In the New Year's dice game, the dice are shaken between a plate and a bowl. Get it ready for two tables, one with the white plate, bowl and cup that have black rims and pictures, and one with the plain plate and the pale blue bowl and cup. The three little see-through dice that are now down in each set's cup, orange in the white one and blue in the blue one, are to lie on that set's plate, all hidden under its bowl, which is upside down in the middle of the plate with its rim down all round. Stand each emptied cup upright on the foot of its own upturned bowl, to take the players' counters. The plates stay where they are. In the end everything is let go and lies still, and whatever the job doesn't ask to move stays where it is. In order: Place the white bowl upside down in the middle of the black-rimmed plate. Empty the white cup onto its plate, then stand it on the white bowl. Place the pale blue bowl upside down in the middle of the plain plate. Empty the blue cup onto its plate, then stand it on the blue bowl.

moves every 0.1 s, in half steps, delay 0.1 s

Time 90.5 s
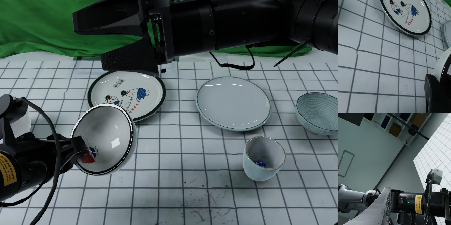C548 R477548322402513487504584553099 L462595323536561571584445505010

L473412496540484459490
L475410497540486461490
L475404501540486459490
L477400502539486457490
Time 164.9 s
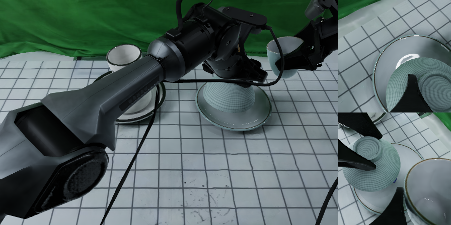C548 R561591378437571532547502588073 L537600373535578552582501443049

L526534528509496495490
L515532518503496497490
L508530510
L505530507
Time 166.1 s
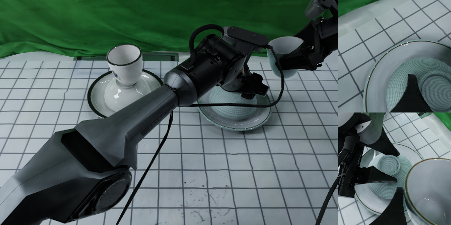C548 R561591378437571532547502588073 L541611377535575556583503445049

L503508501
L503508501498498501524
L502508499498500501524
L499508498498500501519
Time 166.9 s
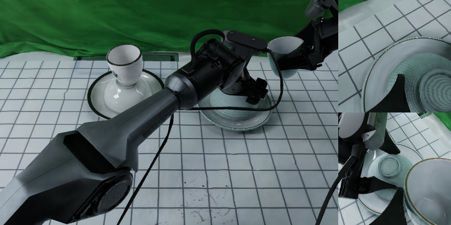C548 R561591378437571532547502588073 L541613377534575556584502446071

L496476495
L493462488
L487446484501500497527
L485436482499500496527
L473430485493500492514
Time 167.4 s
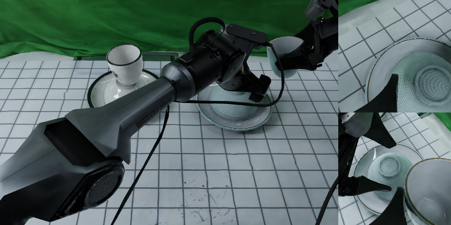C548 R561591378437571532547502588073 L540607375535575556583502445090

L461428487487502488500
L463450489486502491500
L450452494483502489500
L445452491480502488500
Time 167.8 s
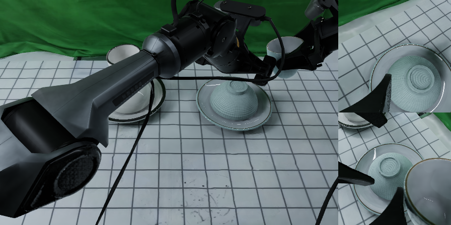C548 R561591378437571532547502588073 L537595373541575552583494444097

L446452487480504488500
R480496497505498507490 L445444485481504484500
R459490494508494514490 L444442483481504484500
R457490493508494514490 L453456484483504485500
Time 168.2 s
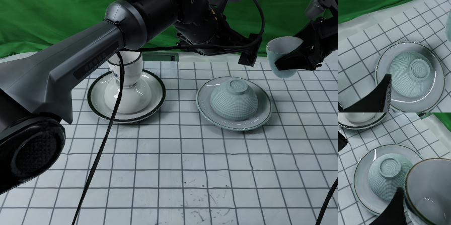C548 R560591378436570532547502588073 L529585371548576544581481444097

R437486488510492520490 L460466486487504488500
R425482484511490522490 L465474488487504490500
R425482484512490521490 L470482488489504494500
R430484484512492519490 L481492490492502497500
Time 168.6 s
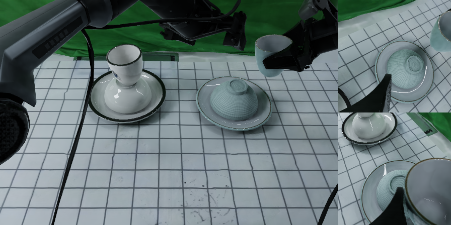C548 R551589377428561534544503590073 L523577370555574539578472444097

R440488485511492517490 L489500494493502498500
R452490487510494513490 L492506497
R461492489509494512490 L493506498
R466494490506496510490 L494506500
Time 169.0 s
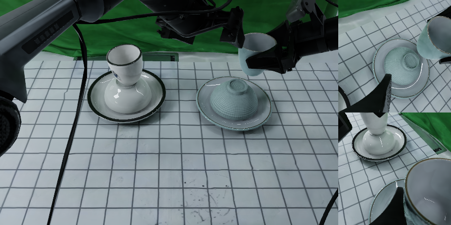C548 R543588375422553534541502591073 L522576368556574537577469444097

R476496492505496507490 L494506500
R480502493 L494504502
R482508492 L496504501
R484514491501498504490 L497504499
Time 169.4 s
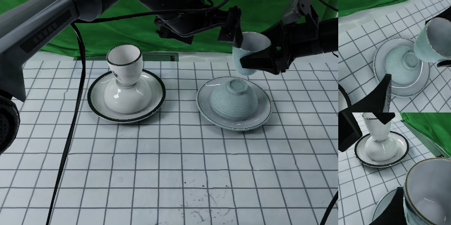C548 R540587375420549535541501591073 L521576368556574536577469445097

R481516490
R484514491501496504490
R486510492
R489506494
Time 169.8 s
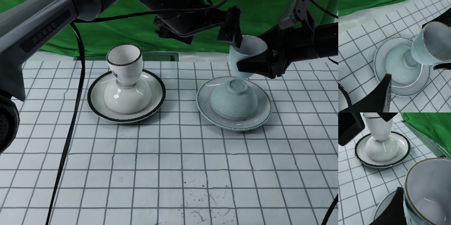C548 R538589374420548536541500591073 L521576368556574536577469445097

R491508493
R491508493
R491508493
R494506496
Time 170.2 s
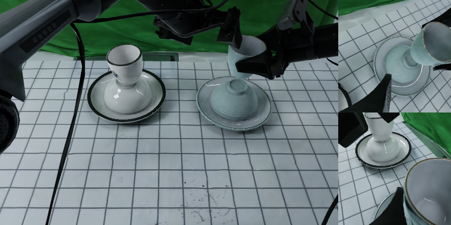C548 R538589374419548535540500592073 L521576368556575536577469445097

R497504497
hold
hold
R502510499 L506496476499504503500
R503518501499500503490 L512492453497508503500
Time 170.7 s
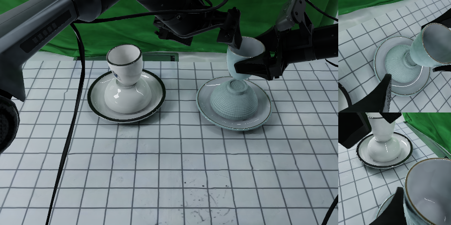C548 R537589374419548535539500592073 L521576368556575535577468445097

R504524500 L514486430495510504500
R505524502 L520480413495514504500
R508518503 L519482426497512503500
R508516503 L513484435497510503500
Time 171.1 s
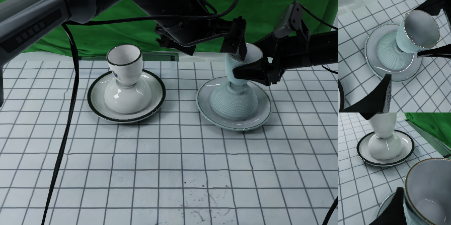C548 R537593373418547534539501592073 L522576358556578530575468442097

R508516503 L511488440497510503500
R508520503 L507492457497506503500
R508522505 L505494474
R510516505 L503494486
